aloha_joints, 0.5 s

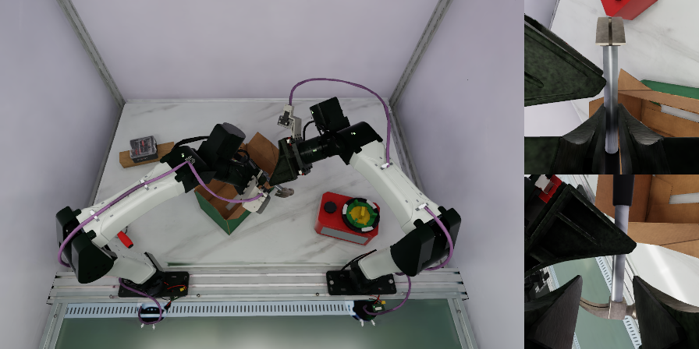R joints 26 82 83 -55 -50 6, 210 -51 287, -2 85 -52, 60 -41 -69, 55. L joints -49 81 78 -42 28 85, 224 -20 265, 6 -77 -63, -54 50 -67, 13. Camera -184 -6 960, 51 -1 -86, -1 -100 0
[-0.851, 1.408, 1.359, -0.741, 0.484, 1.488, 0.15, 0.462, 1.425, 1.440, -0.963, -0.876, 0.108, 0.65]

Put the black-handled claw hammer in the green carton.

[-0.851, 1.406, 1.454, -0.753, 0.491, 1.483, 0.00, 0.183, 1.557, 1.810, -1.507, -0.890, -0.259, 0.62]
